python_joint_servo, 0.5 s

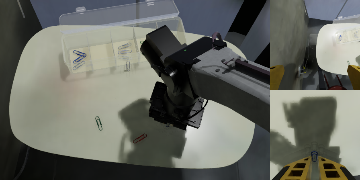R joints 33 96 54 -50 -3 51, 215 -76 31, -6 4 -100, -30 -95 -2, 7. L joints 13 76 98 -85 6 11, 268 277 319, 48 1 -88, 1 -100 0, 94. Camera 11 9 704, 37 -1 -93, 2 -100 2
right.servo_j([0.574, 1.673, 0.946, -0.871, -0.056, 0.884])
right.gripper.move(0.007)
left.servo_j([0.232, 1.324, 1.715, -1.475, 0.104, 0.199])
left.gripper.move(0.094)

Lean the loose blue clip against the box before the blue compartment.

right.servo_j([0.961, 1.733, 1.015, -0.614, 0.418, 0.996])
right.gripper.move(0.004)
